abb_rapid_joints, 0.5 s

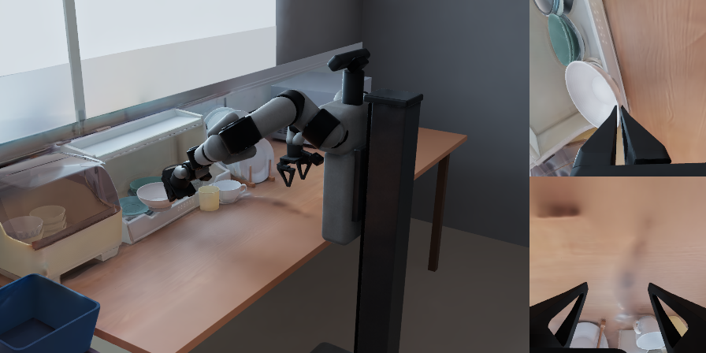R joints -3 74 -7 -141 -23 -51 -92, 337 -184 96, -5 0 -100, 0 100 0, 89. L joints -34 88 -49 -129 -12 17 -27, 499 267 135, 58 -17 -80, -78 16 -60, 5. Torso joints 560. Base. Camera -786 1539 858, 55 -76 -34, -81 -59 0
T_ROB_R: MoveAbsJ [-3.0,74.5,-7.5,-141.4,-22.7,-51.5,-92.1], vmax, fine, tool0;
T_ROB_R: g_MoveTo 89.3;
T_ROB_L: MoveAbsJ [-33.7,87.9,-48.8,-129.0,-11.8,16.6,-26.6], vmax, fine, tool0;
T_ROB_L: g_MoveTo 4.9;
Set_torso [560.0];
Set_base [0.0,0.0,0.0];

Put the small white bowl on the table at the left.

T_ROB_L: MoveAbsJ [-39.8,103.0,-64.1,-140.4,-8.7,17.0,-12.6], vmax, fine, tool0;
T_ROB_L: g_MoveTo 0.0;
Set_base [-0.2,0.0,0.0];
